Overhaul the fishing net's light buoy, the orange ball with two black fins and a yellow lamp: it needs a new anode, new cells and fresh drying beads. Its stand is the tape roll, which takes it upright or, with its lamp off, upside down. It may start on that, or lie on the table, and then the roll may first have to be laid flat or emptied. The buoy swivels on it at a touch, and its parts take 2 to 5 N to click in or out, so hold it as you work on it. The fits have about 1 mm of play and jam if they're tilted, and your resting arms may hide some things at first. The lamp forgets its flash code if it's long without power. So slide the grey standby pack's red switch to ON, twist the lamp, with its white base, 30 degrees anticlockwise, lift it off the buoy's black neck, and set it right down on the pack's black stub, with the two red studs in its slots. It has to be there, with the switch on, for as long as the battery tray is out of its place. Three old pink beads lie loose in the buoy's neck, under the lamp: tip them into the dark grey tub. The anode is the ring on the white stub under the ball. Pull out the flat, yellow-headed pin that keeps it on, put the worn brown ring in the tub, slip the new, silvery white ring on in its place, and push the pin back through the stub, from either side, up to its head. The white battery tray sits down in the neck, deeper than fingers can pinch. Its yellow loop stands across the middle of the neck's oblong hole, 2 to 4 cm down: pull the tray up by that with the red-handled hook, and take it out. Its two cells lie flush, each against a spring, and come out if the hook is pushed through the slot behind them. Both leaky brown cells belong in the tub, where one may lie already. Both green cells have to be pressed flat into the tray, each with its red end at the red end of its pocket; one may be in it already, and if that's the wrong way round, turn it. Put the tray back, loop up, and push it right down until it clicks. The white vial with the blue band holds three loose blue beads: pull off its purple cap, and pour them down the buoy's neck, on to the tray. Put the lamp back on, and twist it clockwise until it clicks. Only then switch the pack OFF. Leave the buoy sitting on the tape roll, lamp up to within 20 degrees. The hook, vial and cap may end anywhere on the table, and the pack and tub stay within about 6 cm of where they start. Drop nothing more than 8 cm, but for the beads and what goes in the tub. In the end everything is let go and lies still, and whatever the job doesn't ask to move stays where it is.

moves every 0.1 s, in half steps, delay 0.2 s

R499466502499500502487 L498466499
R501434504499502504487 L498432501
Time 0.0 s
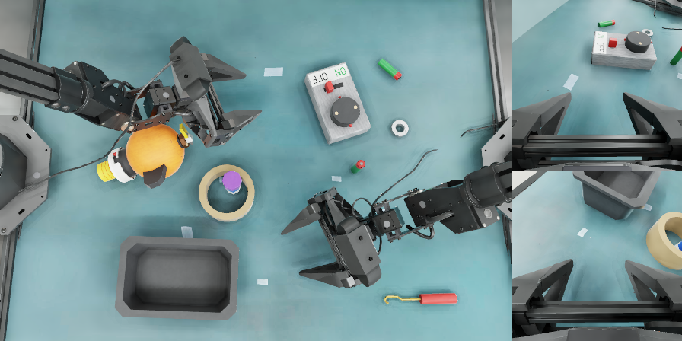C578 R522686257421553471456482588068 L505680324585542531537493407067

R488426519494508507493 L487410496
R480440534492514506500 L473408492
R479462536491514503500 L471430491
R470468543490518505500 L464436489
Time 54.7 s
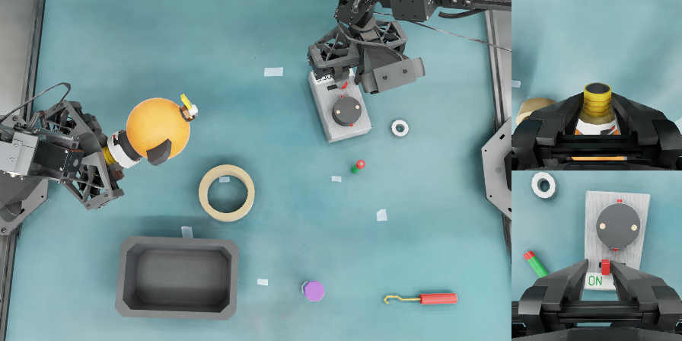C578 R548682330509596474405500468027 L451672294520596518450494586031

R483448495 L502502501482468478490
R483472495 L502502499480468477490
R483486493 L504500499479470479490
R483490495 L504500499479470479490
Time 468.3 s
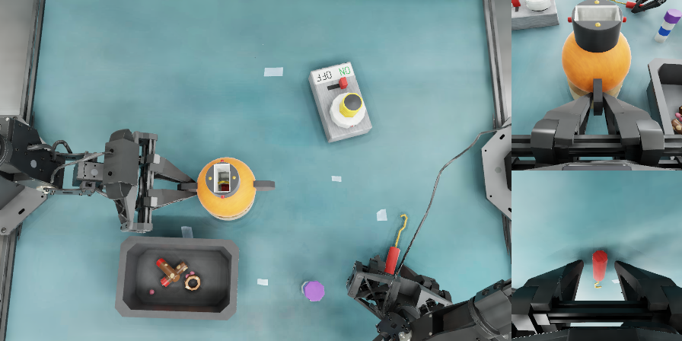C578 R564694252515588545405500531040 L482679283588547498500496400009

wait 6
L500500500500500500525
L500500500500500500525
L500500500500500500519
hold
hold
hold
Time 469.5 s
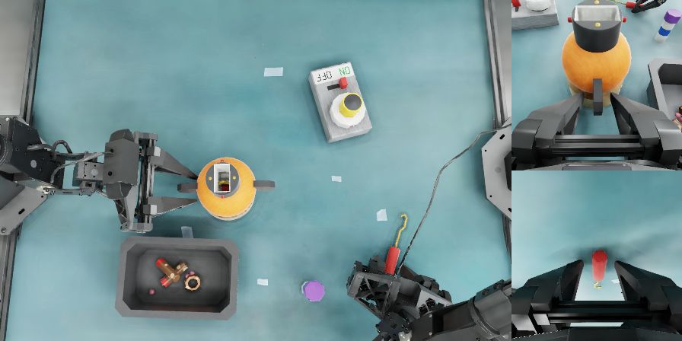C578 R564694252515588545405500531040 L482679283588547498500496400033

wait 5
R498472499499500502510 L479484500
R498446499497500503510 L461468499
R494438498490498512506 L452454498
R491446495484496520500 L453448497
R490460497482494524500 L468436497
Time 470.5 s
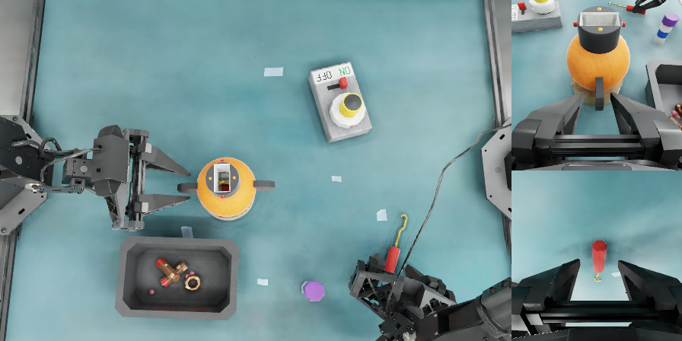C578 R564688253513589543405498531050 L477674283589546499501496400033

R490470497482494526500 L480430496
R490478497483496522500 L491432495
R491478495480494525500 L500456492
R489478495476494531500 L505478491
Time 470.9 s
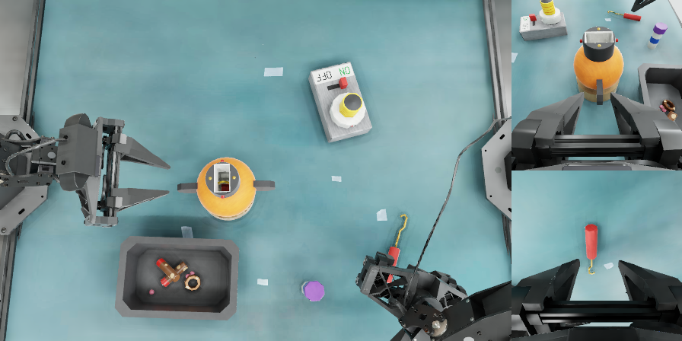C578 R562682253499594534405488529050 L472663284588547499500498400033

R485478495471494535500 L507492492
R483478495468494537500 L509494492
R479480494468494537500 L509494492
R476484495467498534500 L509494492
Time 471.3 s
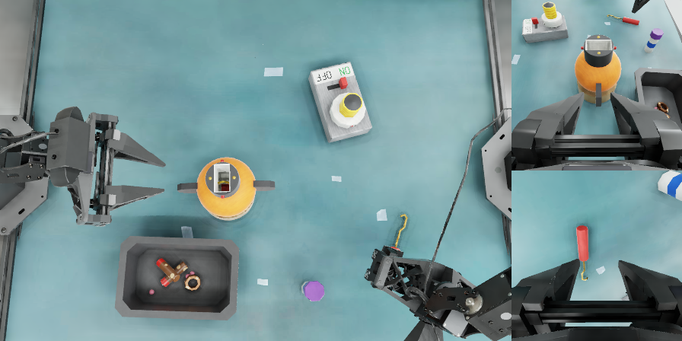C578 R560678252476596516408473528050 L472661284588548499501496400033

R473486498466498532500 L509494492
R473488498466498532500 L509494492
R469488499464500529500 L509494492
R470492497465500527500 L506496493
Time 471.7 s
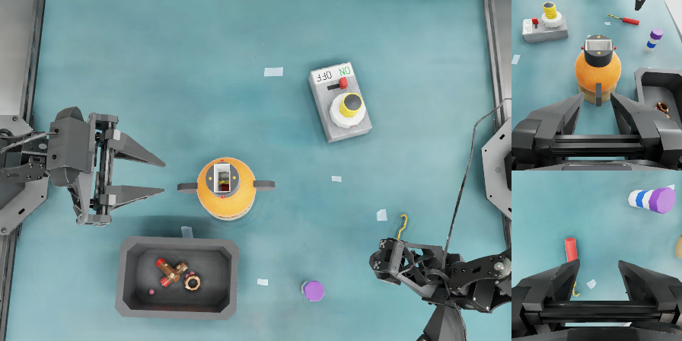C578 R556676251460591498413462533050 L472661284588547499501496400033

R465492498464502525500 L505498497
R465494498464500525500
R471490485469496520500
R479484471477492516500
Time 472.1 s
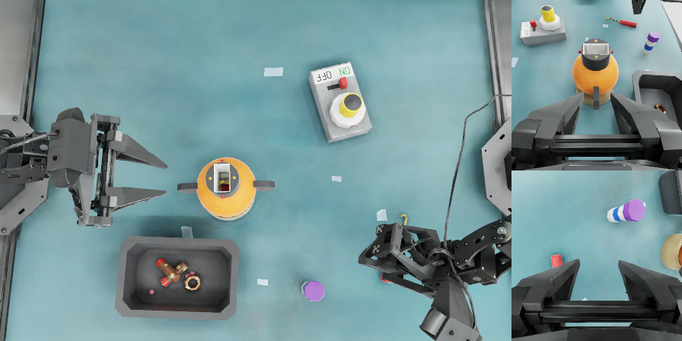C578 R550674251444580478421457544050 L473660283588547498500496400033

R488508497484498506500
R488536532488508499500
R487558559490516491500
R491546543492516493500
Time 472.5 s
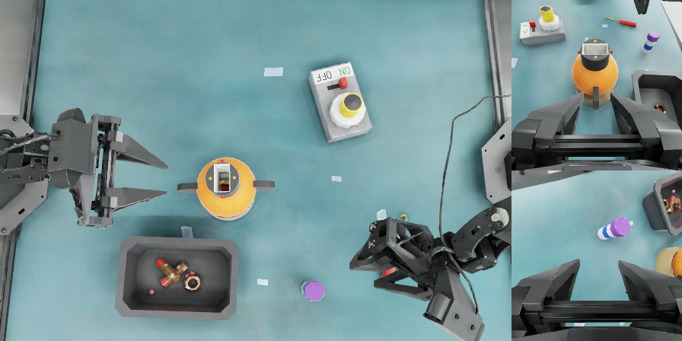C578 R547675252442576470422459547050 L473660283588547498500496400033

R489516507485508502500
R485492479479502508500
R482484470475498514500
R480482469475496514500
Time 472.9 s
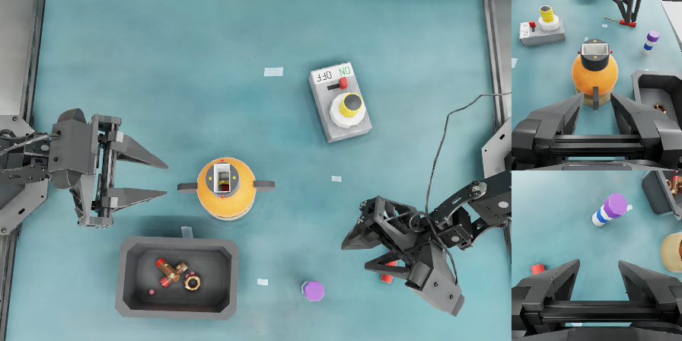C578 R546677254440572466424461552050 L473660283588547498500496400033

R477496481468498509500
R473508492460500507500
R473520500456500502500
R475524501454498499500
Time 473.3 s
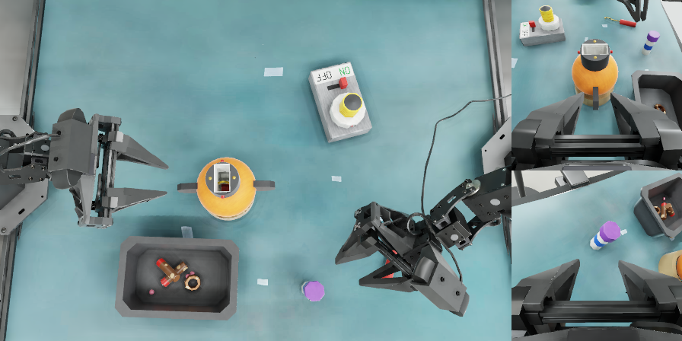C578 R542675249436560453426465557050 L473660283588547498500496400033

R485520500470498497500
R486516498471500498500
R487514496471500498500
R484514499470500497500
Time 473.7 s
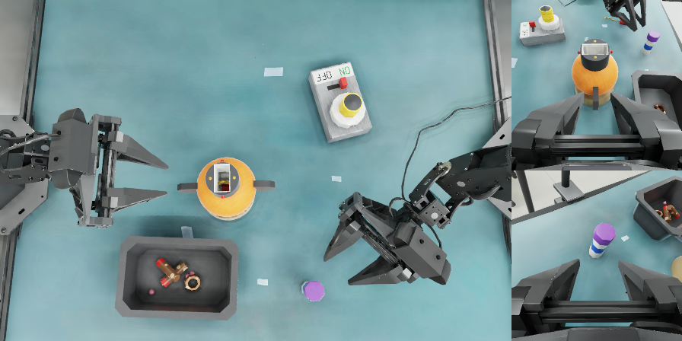C578 R539678249437550441425478562050 L473660283588547498500496400033

R485510502478500498500
R487510502480500498500
R486510498478500498500
R485512500474500496500
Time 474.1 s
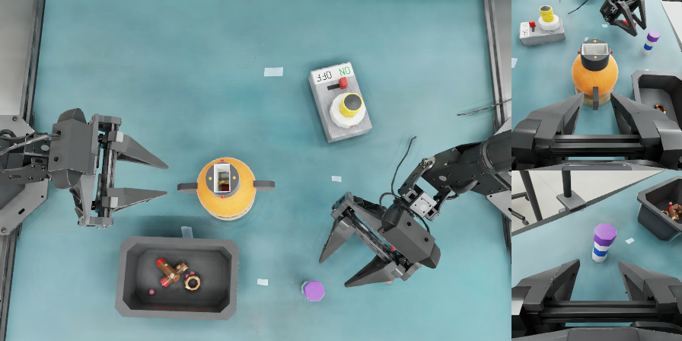C578 R538680249438542434424488564050 L473660283588547498500496400033

R487510500476500497500
R491506503484502499500
R493502502492502500500
R496500501
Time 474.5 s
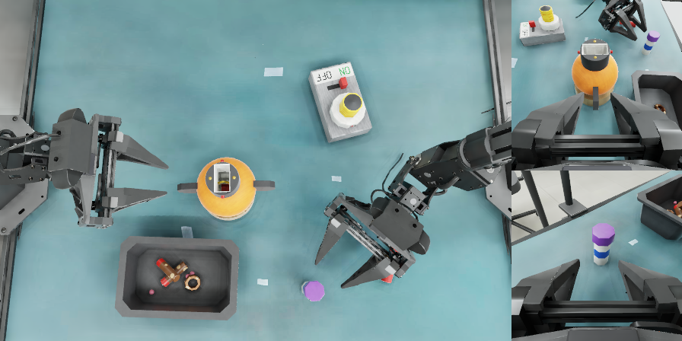C578 R536682249439535429424498565050 L473660283588547498500496400033

R496500501
R496500501
R496500501
R496500501
R496500501
R496502501
R496502501
R496500501
hold
R497500503
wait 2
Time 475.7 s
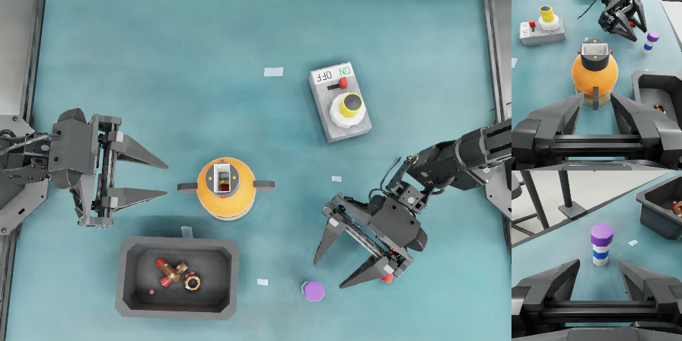C578 R536682249439534429424499565050 L473660283588547498500496400033

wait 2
R492510498
R487518494
R484520489
R486518483
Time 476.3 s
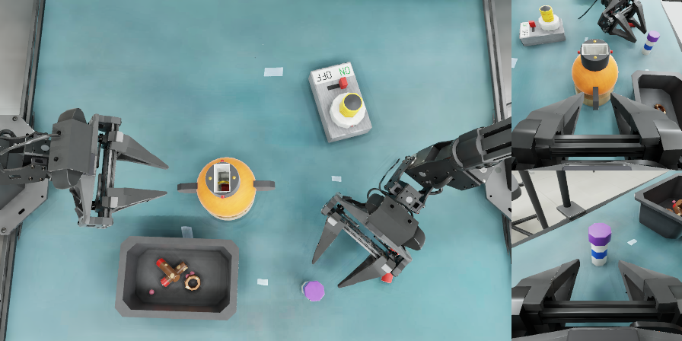C578 R535683249438534429425500566050 L473660283588547498500496400033

R486512475
R486512471
R492506479
R493506481
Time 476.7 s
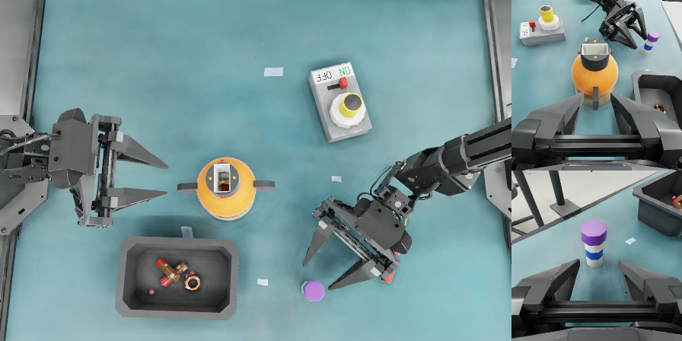C578 R531686247438533429425500566050 L473660283588547498500496400033

R491506483
R492508479
R496504484
R496504484
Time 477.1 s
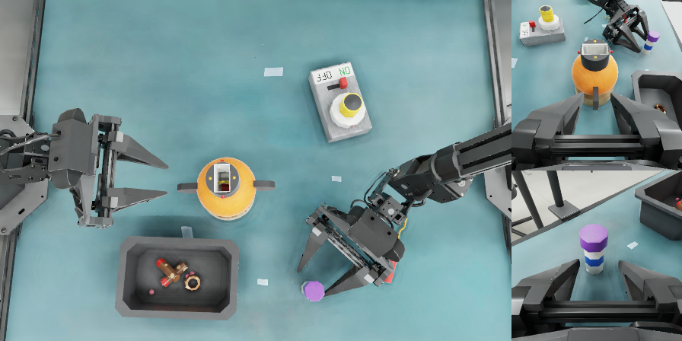C578 R530687245438533429425500566050 L473660283588547498500496400033

R494504484
R493506481
R495504482
R500504487
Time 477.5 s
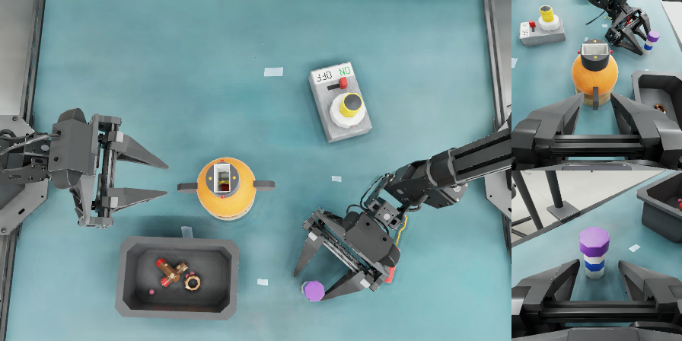C578 R528688243438533429425499566050 L473660283588547498500496400033

R500502492
R502500492
R502500492
R502500492
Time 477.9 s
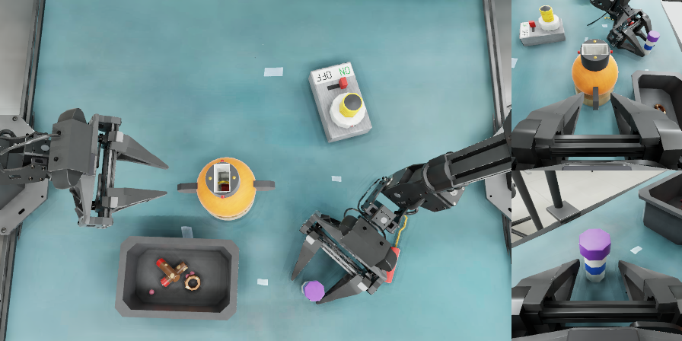C578 R528689242438534429425499566050 L473660283588547498500496400033

R502500492
R504500493
R504500493
R502498492
R504498495
R501498496
R501498496
R501498496
R501498496
R501498496
R503498497
R501498496
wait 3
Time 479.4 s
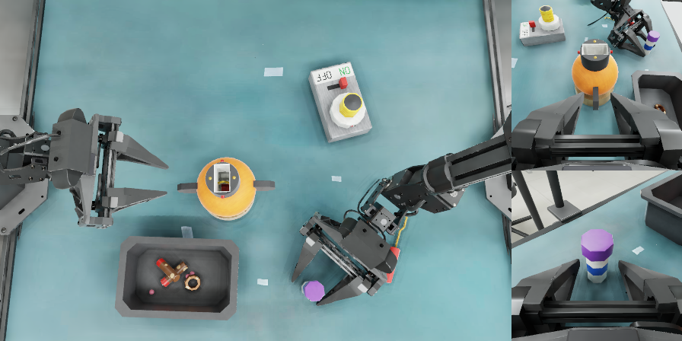C578 R528689242438534429424499566050 L473660283588547498500496400033

R500500500499498502460
R499500502499498502460
R499502502500500500464
R499502504500502500478
R499502504500502500478
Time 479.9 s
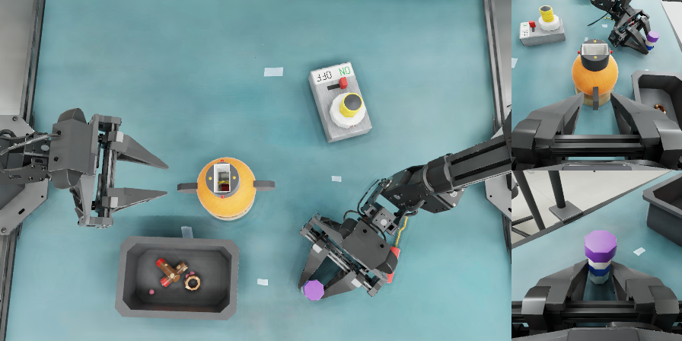C578 R528689241439534428424499565023 L473660283588547498500496400033

R499502504500500500478
hold
R499502504
R499502504
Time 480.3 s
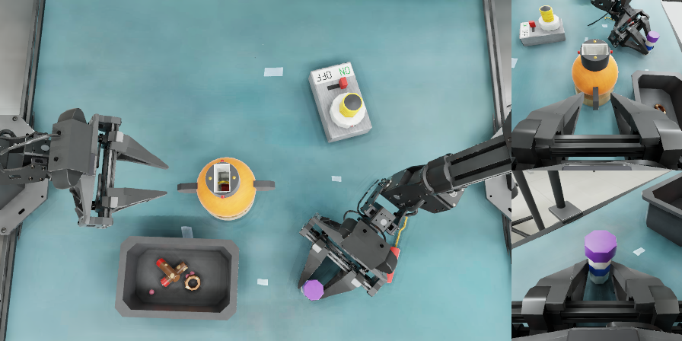C578 R528689241439533428424499565023 L473660283588547498500496400033

hold
R499502504
R499502504
R499502504
R499502504
R499502504
R499502504
R501504504
R499502504
hold
hold
R499502504
R501504504
R501504504
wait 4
R490486518500512500490 L525488486501498496522
R480470532501522498490 L549476475502496492522
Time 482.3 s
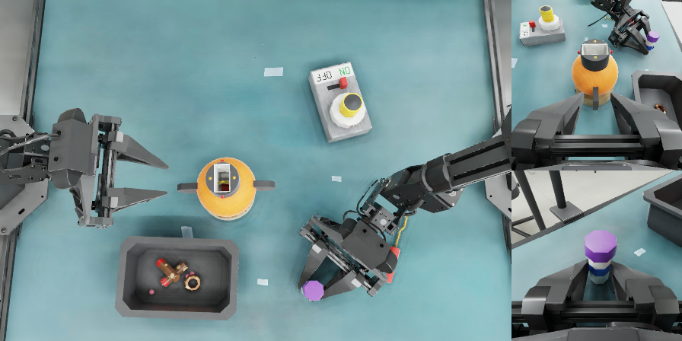C578 R528689241439533428423499564023 L473660283588547498500496400033

R475456541500528500490 L565468465503496490513
R484456525499518502490 L548476472500498492500
R484454525498518501490 L547474474500494492500
R483450530498522501490 L557470471503492490500
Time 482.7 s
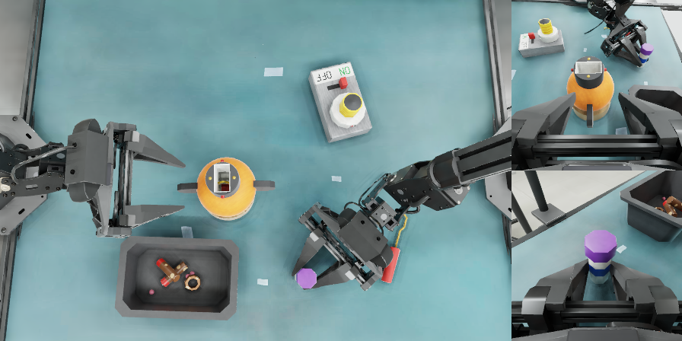C578 R524685248430535438434499575023 L483656279590543502503498400055

R479442537498526501490 L565464463503490488500
R484456525498520501490 L548474472500492492500
R485454523498520501490 L547472474500490492500
R484452526498522501490 L557468471502486492500
